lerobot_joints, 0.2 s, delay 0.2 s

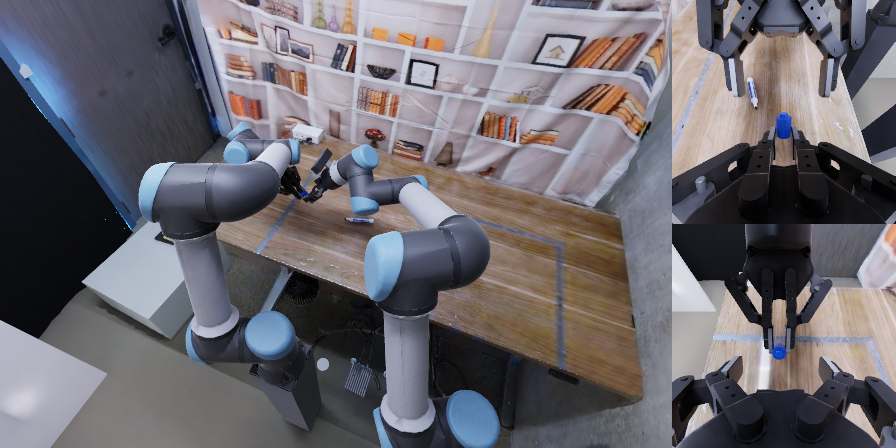R joints -149 -58 86 -143 -56 -50, 504 369 203, 1 66 -75, 100 -2 0, 85. L joints -158 -69 97 -97 -131 119, 502 416 175, 0 -71 -70, -100 0 0, 16. Camera -220 -18 1054, 57 23 -79, 38 -93 0
{"right_j1.pos": -149.1, "right_j2.pos": -57.7, "right_j3.pos": 85.8, "right_j4.pos": -143.2, "right_j5.pos": -55.7, "right_j6.pos": -50.3, "right_grip.pos": 100, "left_j1.pos": -158.5, "left_j2.pos": -68.9, "left_j3.pos": 96.8, "left_j4.pos": -97.4, "left_j5.pos": -131.3, "left_j6.pos": 119.3, "left_grip.pos": 18}

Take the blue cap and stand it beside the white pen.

{"right_j1.pos": -148.9, "right_j2.pos": -57.2, "right_j3.pos": 85.3, "right_j4.pos": -143.1, "right_j5.pos": -55.4, "right_j6.pos": -50.8, "right_grip.pos": 100, "left_j1.pos": -158.5, "left_j2.pos": -68.9, "left_j3.pos": 96.8, "left_j4.pos": -97.4, "left_j5.pos": -131.3, "left_j6.pos": 119.3, "left_grip.pos": 0}
